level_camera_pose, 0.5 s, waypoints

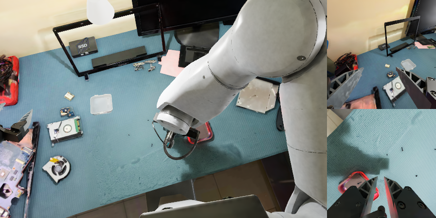R 38 788 159, -1 100 0, -91 -1 42, 15. L -406 647 191, 18 57 80, 97 3 -24, 78. Camera 824, 0 96 29, 100 0 0
R510697290499600500409499542015 L399662298518557580597503476078

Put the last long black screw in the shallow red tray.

R491698280500600500401500516015
